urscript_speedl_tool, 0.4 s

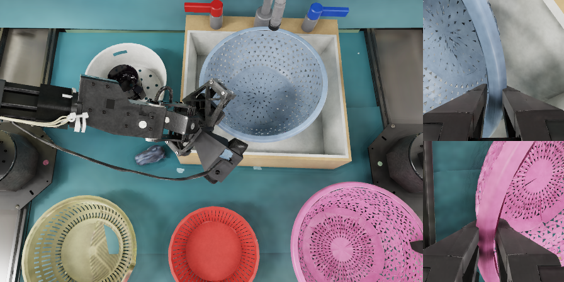R 401 579 -42, -44 89 -8, -89 -45 -11, 7. L 13 551 209, 46 83 33, -59 56 -58, 9. Camera 677, 0 96 28, 100 0 0

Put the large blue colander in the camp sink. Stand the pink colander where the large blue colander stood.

speedl(in_tool([0.001, -0.008, 0.012, -0.01, 0.01, 0.00]), a=5) # right
rq_move(132) # right
speedl(in_tool([0.000, 0.009, 0.013, 0.00, -0.01, 0.01]), a=5) # left
rq_move(130) # left
